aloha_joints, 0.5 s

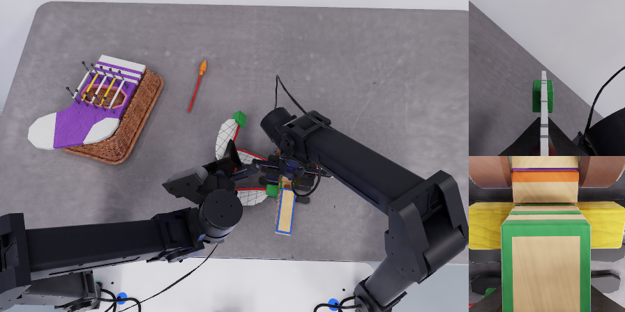R joints 33 101 70 -58 1 42, 263 -132 43, -1 -1 -100, -15 -99 2, 31. L joints -70 88 44 29 -58 -58, 279 1 196, 97 -16 -16, 0 -72 70, 3. Camera -12 -14 824, 39 1 -92, 3 -100 0
[-1.224, 1.544, 0.765, 0.507, -1.018, -1.007, 0.03, 0.573, 1.757, 1.217, -1.012, 0.021, 0.728, 0.35]

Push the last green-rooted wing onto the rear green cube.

[-1.224, 1.544, 0.765, 0.507, -1.018, -1.007, 0.00, 0.571, 1.722, 1.313, -1.143, 0.021, 0.726, 0.18]
